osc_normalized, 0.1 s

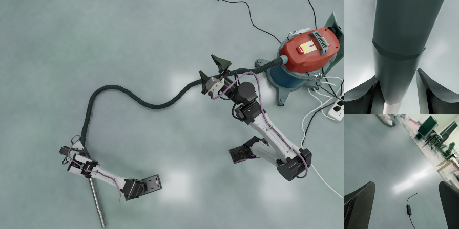R 368 -183 729, 85 49 17, 25 -67 70, 79. L 304 723 42, 9 18 -98, 18 -97 -16, 35. Camera 0 -2 1499, 28 2 -96, -31 -94 -11

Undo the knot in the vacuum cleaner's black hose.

[0.000, 0.000, 0.000, 0.000, 0.000, 0.000, -0.83, 0.004, 0.003, 0.004, 0.000, 0.000, 0.000, 1.00]
